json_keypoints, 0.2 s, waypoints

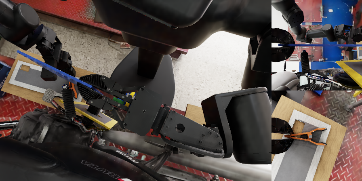R 149 -335 136, 31 12 -94, 36 -93 0, 11. L 210 -86 598, -14 -99 -10, 99 -14 0, 5. Camera 246 31 926, -16 -5 -99, -30 95 0
{"right": {"points": [111.9, -349.0, 249.1, 143.0, -320.5, 135.8, 154.2, -349.1, 135.8]}, "left": {"points": [227.0, 31.9, 609.9, 222.7, -88.1, 598.1, 197.8, -84.6, 598.0]}}

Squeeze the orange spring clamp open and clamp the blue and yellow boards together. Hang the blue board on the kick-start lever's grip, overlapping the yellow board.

{"right": {"points": [112.8, -350.1, 249.2, 145.8, -326.6, 135.8, 153.0, -345.2, 135.8]}, "left": {"points": [230.6, 33.3, 609.5, 225.0, -86.4, 597.4, 205.2, -83.8, 597.3]}}
